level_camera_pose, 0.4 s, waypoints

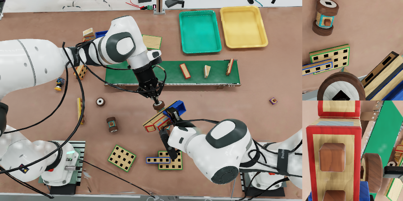R 52 744 178, -35 71 62, -35 -71 62, 53. L -7 739 240, 33 71 -62, 93 -37 8, 0. Camera 1024, -4 95 31, 100 4 0
R513686294465571562465429562053 L498685310533571438593463508000

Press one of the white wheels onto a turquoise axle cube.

R513685295465571562465429562012 L499688309534571438593463508000
